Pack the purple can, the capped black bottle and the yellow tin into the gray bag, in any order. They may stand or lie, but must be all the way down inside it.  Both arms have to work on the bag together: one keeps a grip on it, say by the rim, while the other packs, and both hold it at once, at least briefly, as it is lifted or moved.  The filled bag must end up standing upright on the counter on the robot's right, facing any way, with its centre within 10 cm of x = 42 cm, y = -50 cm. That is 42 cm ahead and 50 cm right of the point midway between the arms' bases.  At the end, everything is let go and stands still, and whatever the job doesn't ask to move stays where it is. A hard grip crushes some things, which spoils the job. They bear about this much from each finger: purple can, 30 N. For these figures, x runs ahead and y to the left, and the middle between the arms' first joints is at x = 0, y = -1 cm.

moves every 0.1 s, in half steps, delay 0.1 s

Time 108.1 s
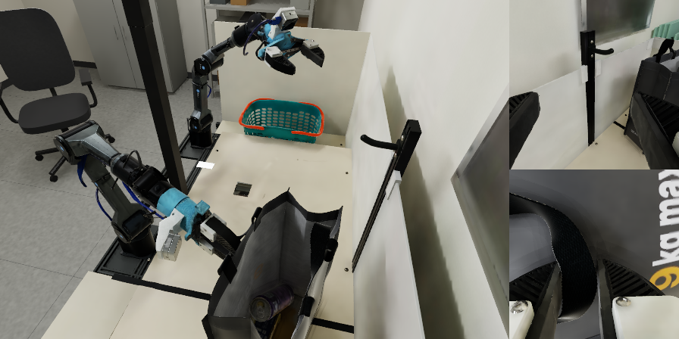C542 R490631328580522445486597519027 L532580435547513412412501453077

R467506508497502505490
R471508508497500507490
R479508506497500507490
R481510506497500507490
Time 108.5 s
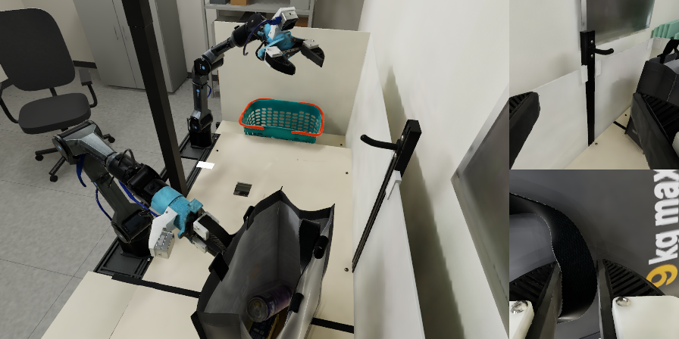C542 R486631329580523444486597519027 L532580435547513412412501453077

R481512506497500507490
R479514506498500509490
R479518506498500509490
R479518506500500510490
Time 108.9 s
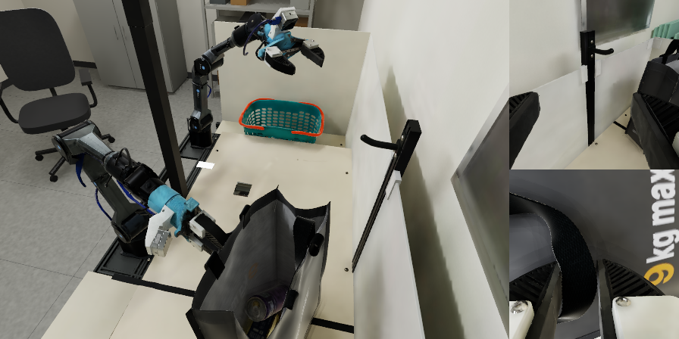C542 R484631330580523444485597520027 L532580435547513412412501453077

R483518505498500509490
R488516502498500509490
R490516502500500508490
R492516502500500508490
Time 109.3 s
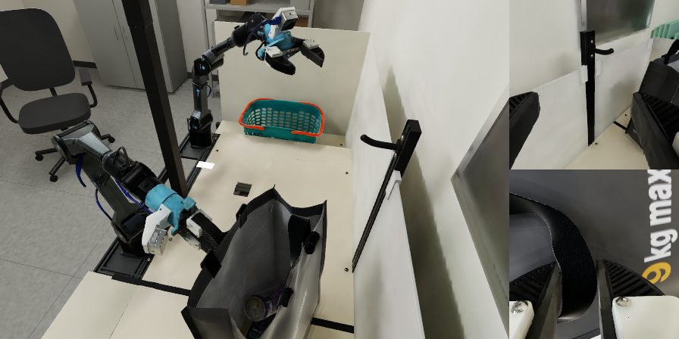C542 R483632331580523444485597520027 L532580435547513412412501453077

R492516502500500508490
R494516501498500509490
R494516501498500509490
R494516501500500508490
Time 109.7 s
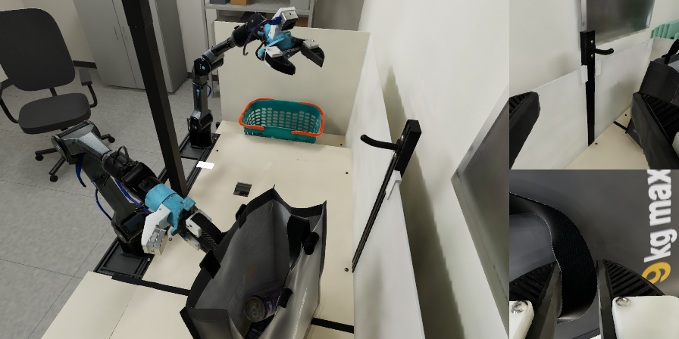C542 R482632330579524444485597520027 L532580435547513412412501453077

R494516501500500508490
R494516501500498508490
R496516503498498509490
R496516503498498509490
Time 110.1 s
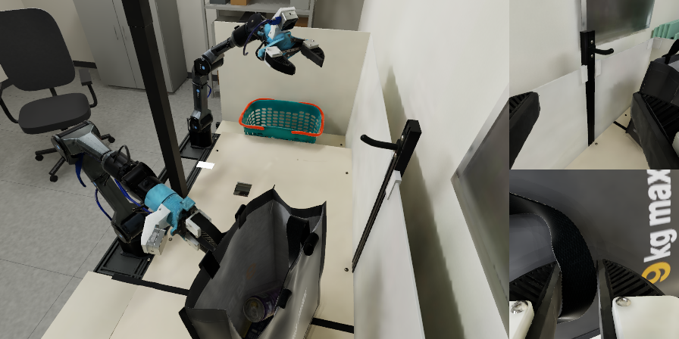C542 R482632330579524443485597520027 L532580435547513412412501453077

R496516503498498509490
R496516503498498509490
R496516503498498509490
R496516503498498509490
R496516503498498509490
R496516503498498509490
R496514503498498509490
R496514503497498507490
R496512503499500506490
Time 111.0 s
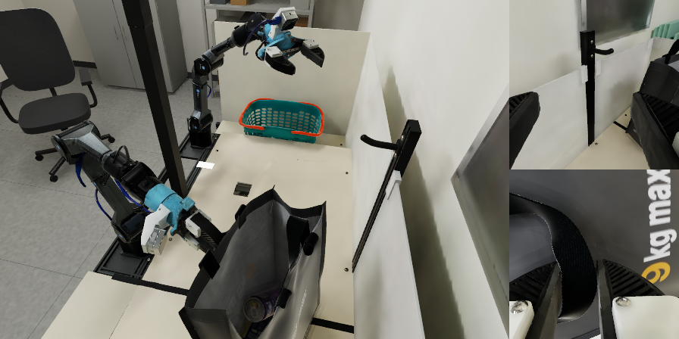C542 R482632330579524443485597520027 L532580435547513412412501453077

R496514501499500506490
R498514500499500506490
R498512500499498506490
R498514500499498506490
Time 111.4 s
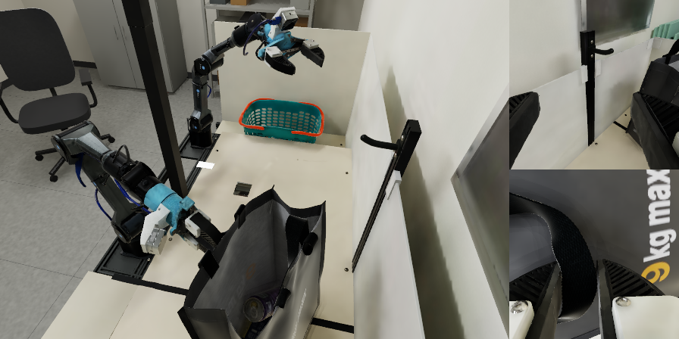C542 R482632330579524443485597520027 L532580435547513412412501453077

R498512500497498507490
R498514500499498506490
R498512500499498506490
R498512502499500506490
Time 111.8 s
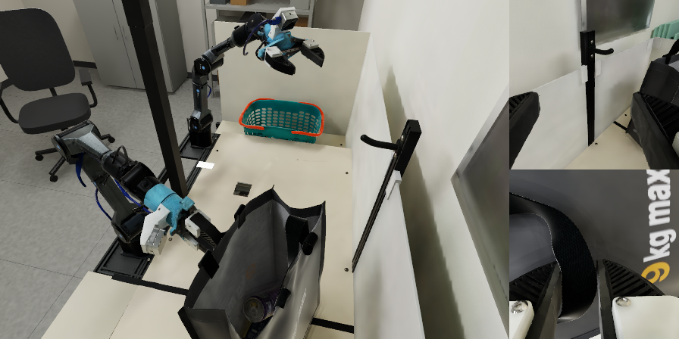C542 R482632330579524444485597520027 L532580435547513412412501453077

R498512502499500506490
R498512502499500506490
R498512502499500506490
R500514500499498506490
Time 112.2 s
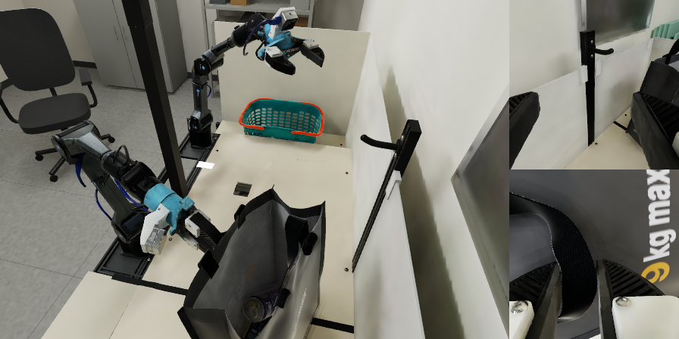C542 R482632330579524443485597520027 L532580435547513412412501453077

R500514500499498506490
R498514500499498506490
R500512500499498506490
R500512500499498506490
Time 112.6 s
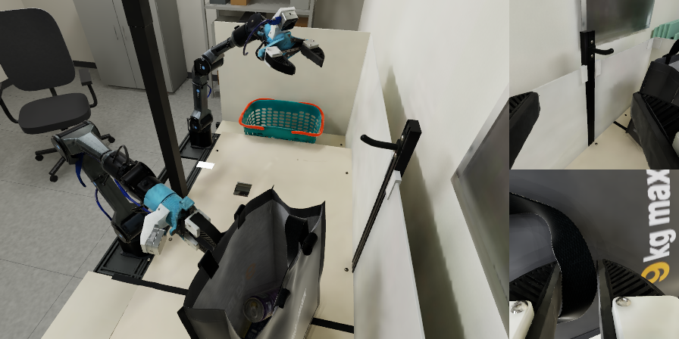C542 R482632330579524443485597520027 L532580435547513412412501453077

R500512502499498506490
R500512502499498506490
R500512502499500506490
R500512502499500506490
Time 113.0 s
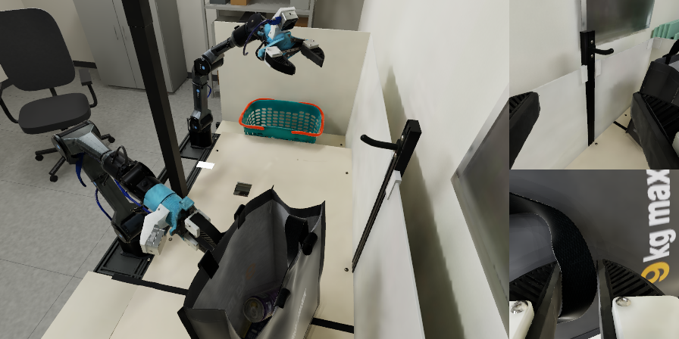C542 R482632330579524443485597520027 L532580435547513412412501453077

R500512502
R500512500499498506490
R500512500499498506490
R500512500499498506490
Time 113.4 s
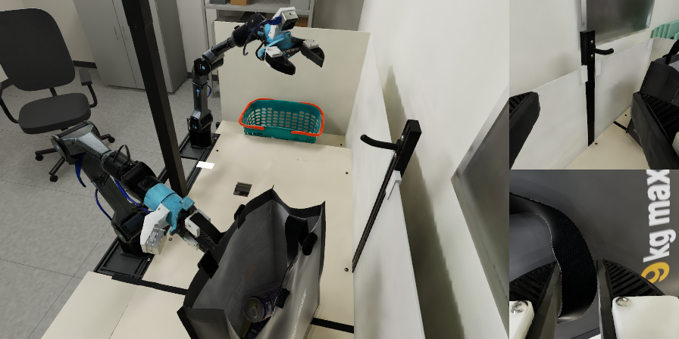C542 R482632330579524443485597520027 L532580435547513412412501453077

R500512500499498506490
R500512502499498506490
R500512502499498506490
R500512502499498506490
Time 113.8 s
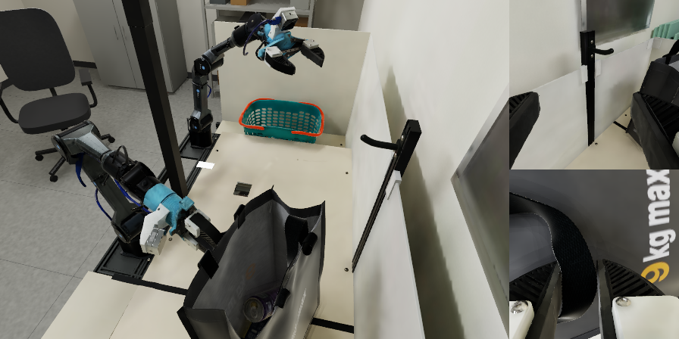C542 R482632330579524443485597520027 L532580435547513412412501453077

R500512500499498506490
R500508500499500506539
R500506502499498506539
R477498519501500504531
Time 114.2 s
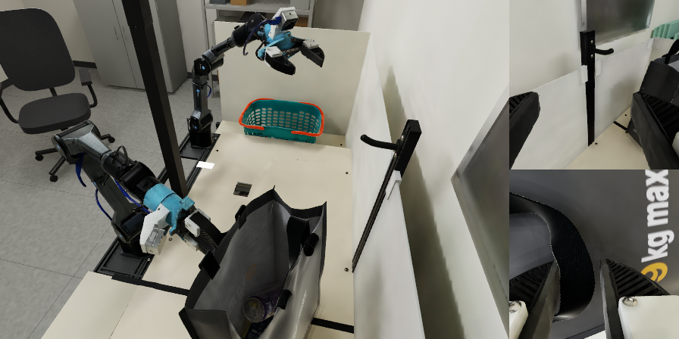C542 R481632330579525443482597517053 L532580435547513412412501453077

R458488533502500502511
R454486536
R456492533506502499500
R463498528508502498500
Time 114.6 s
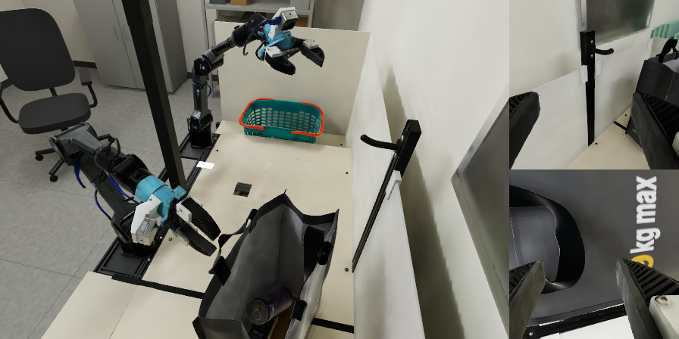C542 R475629336579524444481597515064 L532580435547513412412501453077

R466500523510502498500
R471500520508502498500
R477502517507502497500
R483500516507502497500
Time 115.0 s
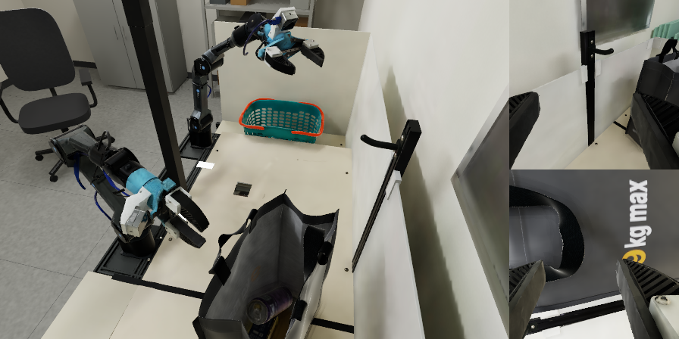C542 R470628339579525444480597515064 L532580435547513412412501453077

R484502513507502497500
R486502513510502498500
R486502513507502497500
R486500513507502497500
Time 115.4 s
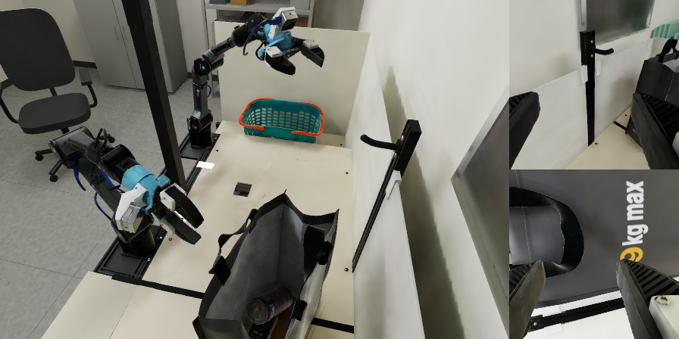C542 R467628341578525443480597516064 L532580435547513412412501453077

R492498510506500497500
R497502505507500497500
R499502504506500497500
R501500504507500497500
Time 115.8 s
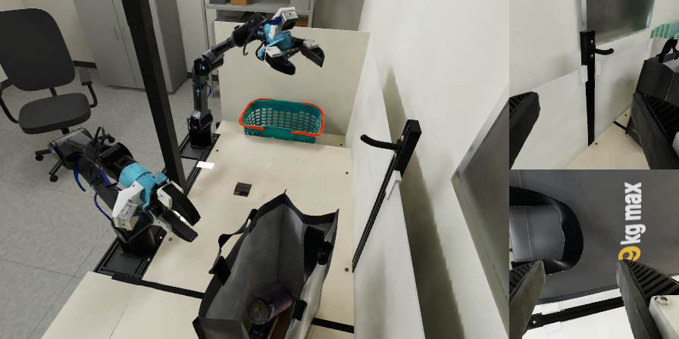C542 R466627342579525443480597515064 L532580435547513412412501453077

R500500502507500497500
R500502502507502497500
R500498502507502495500
R501498504507502495500
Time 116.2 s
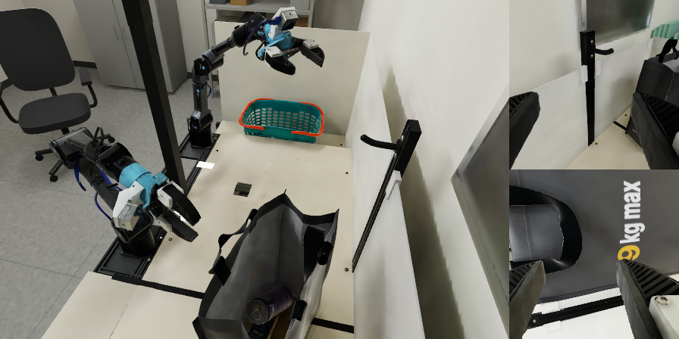C542 R466627341578525443480597516064 L532580435547513412412501453077

R500498502505502495500
R500498502505500495500
R500498502506500497500
R503498504506500497500
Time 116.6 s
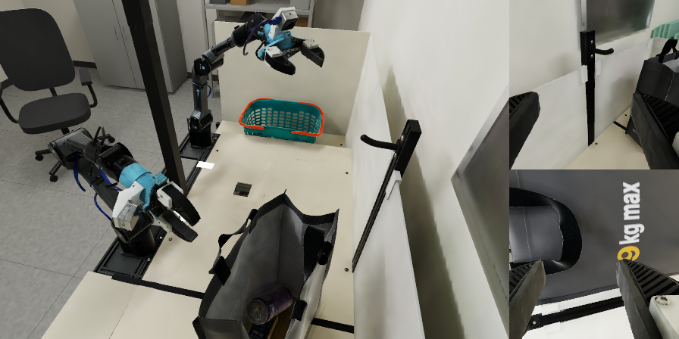C542 R466628342578525443480597515064 L532580435547513412412501453077

R501498504507500495500
R500498502507502495500
R500498502507502495500
R500498502507502495500
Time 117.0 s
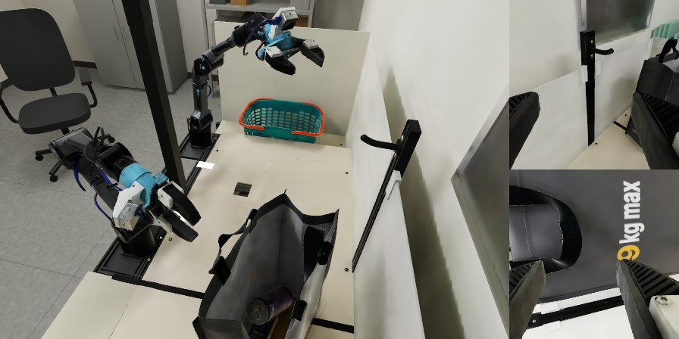C542 R466628342578525443480597516064 L532580435547513412412501453077

R500498502505502495500
R500498502505500495500
R500498502505500495500
R501498504505500495500
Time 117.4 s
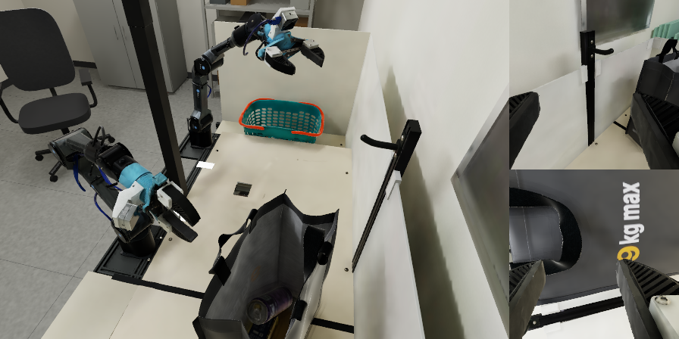C542 R466628341578525443480597515064 L532580435547513412412501453077

R503498504507500495500
R500500502507502495500
R500500502507502497500
R500498502507502495500
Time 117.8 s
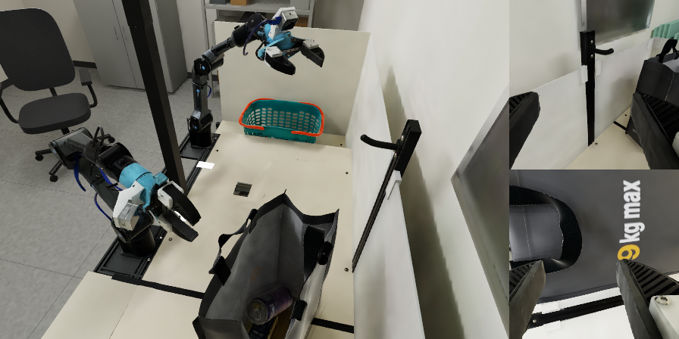C542 R466628342578525443480597516064 L532580435547513412412501453077

R500498500506502497500
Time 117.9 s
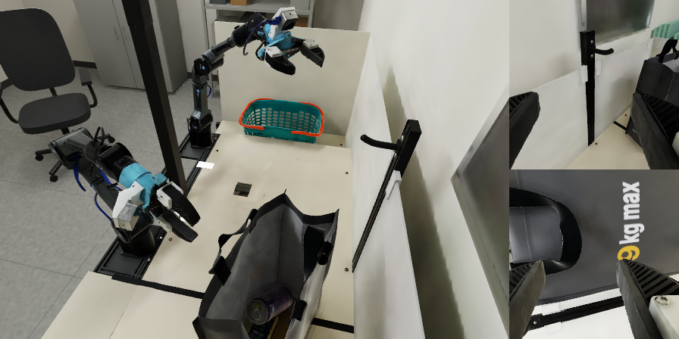C542 R466628341578525443480597516064 L532580435547513412412501453077

done
